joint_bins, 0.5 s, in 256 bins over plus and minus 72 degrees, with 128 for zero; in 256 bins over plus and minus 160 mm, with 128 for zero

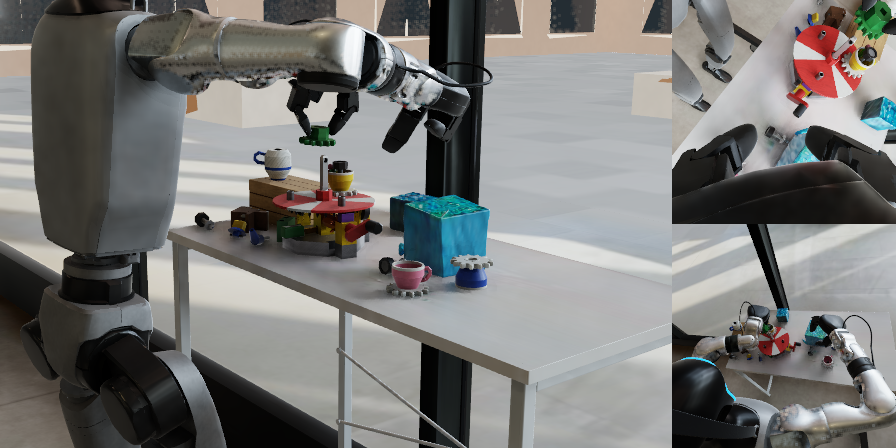R joints -58 -85 66 -3 28 -4 -3, 322 -171 199, -5 64 -77, 86 42 29, 40, tips -27 53 126, -27 101 119, -53 38 50. L joints -85 28 -84 8 27 70 -38, 378 56 183, 0 14 -99, 97 -26 -4, 31, tips 22 64 122, 24 100 125, 50 39 48. Camera -589 -1060 372, 65 72 -22, 74 -67 1

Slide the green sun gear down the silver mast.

128 128 128 128 128 128 128 124 128 128 128 128 128 128 128 128 128 135 120 128 129 131 135 132 0 128 128 128 128 128 128 128 128 128
